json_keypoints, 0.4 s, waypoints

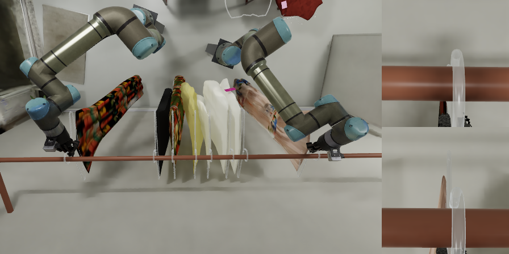R -270 -742 1043, -63 -23 -74, -34 94 0, 7. L -662 339 1048, -83 -30 -47, -34 94 0, 7. Camera -7 -1 2011, -33 -14 -93, 34 -94 2
{"right": {"points": [-193.8, -714.5, 1132.1, -265.1, -754.7, 1043.2, -274.4, -729.1, 1043.3]}, "left": {"points": [-562.7, 375.1, 1104.4, -666.9, 352.0, 1047.9, -657.8, 326.5, 1047.9]}}

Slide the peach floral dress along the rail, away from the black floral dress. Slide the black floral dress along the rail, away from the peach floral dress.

{"right": {"points": [-188.2, -730.5, 1132.1, -261.0, -767.2, 1043.5, -267.8, -748.4, 1043.6]}, "left": {"points": [-570.9, 396.9, 1104.9, -674.0, 370.5, 1048.6, -667.1, 351.4, 1048.6]}}
